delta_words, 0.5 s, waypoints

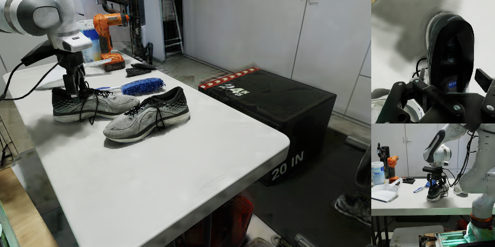R -360 376 759, -2 100 1, -13 -2 99, 89. Camera 449, -1 54 84, 100 3 0

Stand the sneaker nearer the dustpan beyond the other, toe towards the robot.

R right 4 down 8 away 2 tipnear 1 ccw 1 tipright 1 open 1
